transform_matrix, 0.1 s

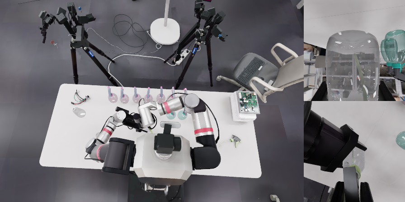R 202 98 280, -1 1 -100, 45 -89 -1, 20. L 203 99 158, -17 -84 -52, 98 -20 0, 64. Camera -6 52 1386, 32 2 -95, 5 -100 0
right matrix: 0.893 0.451 -0.006 0.202 0.451 -0.893 0.007 0.098 -0.002 -0.009 -1.000 0.280; gripper: 0.020
left matrix: 0.105 0.981 -0.166 0.203 0.506 -0.196 -0.840 0.099 -0.856 0.004 -0.516 0.158; gripper: 0.064

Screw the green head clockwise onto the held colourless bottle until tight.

right matrix: 0.998 0.070 -0.002 0.203 0.070 -0.998 0.001 0.097 -0.002 -0.001 -1.000 0.280; gripper: 0.019
left matrix: 0.105 0.980 -0.167 0.203 0.505 -0.197 -0.841 0.099 -0.857 0.004 -0.515 0.158; gripper: 0.024
